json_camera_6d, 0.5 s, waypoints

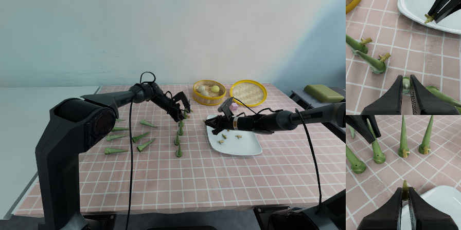R 179 37 590, -62 1 79, 65 -56 52, 7. L 45 7 602, 59 47 66, 20 70 -68, 9. Camera 515, 0 -69 -72
{"right": {"position": [0.179, 0.037, 0.590], "rotation": [-0.449, -0.827, -0.338, 0.646, -0.561, 0.517], "gripper": 0.007}, "left": {"position": [0.045, 0.007, 0.602], "rotation": [0.780, -0.537, -0.322, 0.202, 0.703, -0.681], "gripper": 0.009}}

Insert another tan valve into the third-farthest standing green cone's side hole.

{"right": {"position": [0.116, 0.046, 0.601], "rotation": [-0.534, -0.732, -0.423, 0.395, -0.658, 0.641], "gripper": 0.000}, "left": {"position": [0.045, 0.010, 0.602], "rotation": [0.780, -0.540, -0.317, 0.205, 0.699, -0.685], "gripper": 0.000}}
